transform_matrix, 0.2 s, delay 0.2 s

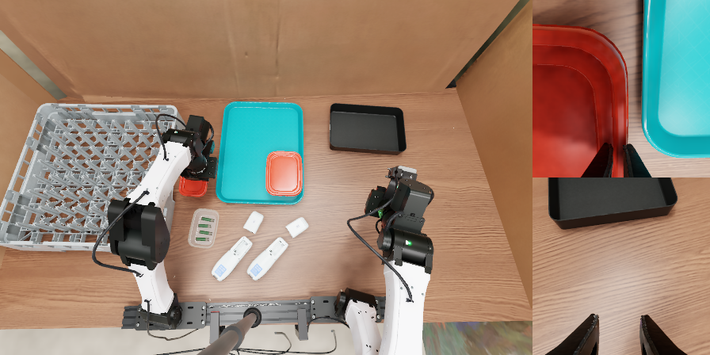R 286 -341 234, 68 -22 -70, -29 -96 2, 21. L 405 158 89, 2 -3 -100, -10 -99 2, 8. Camera 54 -33 945, 37 0 -93, -4 -100 -1
right matrix: 0.674 -0.291 0.678 0.286 -0.193 -0.956 -0.219 -0.341 0.713 0.017 -0.701 0.234; gripper: 0.021
left matrix: 0.994 -0.105 0.022 0.405 -0.104 -0.994 -0.027 0.158 0.024 0.024 -0.999 0.089; gripper: 0.008

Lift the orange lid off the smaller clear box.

right matrix: 0.674 -0.293 0.678 0.286 -0.193 -0.956 -0.221 -0.341 0.713 0.018 -0.701 0.234; gripper: 0.022
left matrix: 0.994 -0.107 -0.012 0.403 -0.107 -0.994 -0.023 0.161 -0.009 0.024 -1.000 0.041; gripper: 0.005
